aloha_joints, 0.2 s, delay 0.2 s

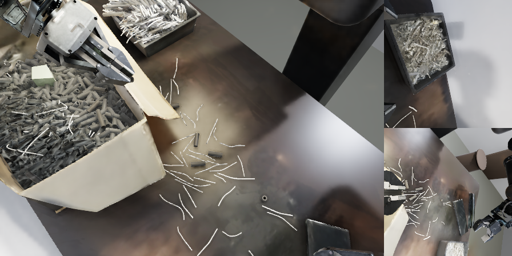R joints -25 -48 38 -106 -13 9 84, 345 -118 233, -35 69 -64, 89 45 0, 9. L joints 31 11 21 -130 0 42 -34, 359 335 142, 79 -22 -58, -28 -96 -2, 107. Camera 458 180 620, -31 -34 -89, -75 67 0
[0.546, 0.189, 0.358, -2.264, -0.003, 0.724, -0.593, 1.00, -0.440, -0.831, 0.663, -1.841, -0.221, 0.155, 1.474, 0.08]

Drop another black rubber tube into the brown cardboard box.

[0.546, 0.189, 0.358, -2.264, -0.003, 0.724, -0.593, 1.00, -0.452, -0.794, 0.658, -1.621, -0.186, 0.028, 1.470, 0.00]
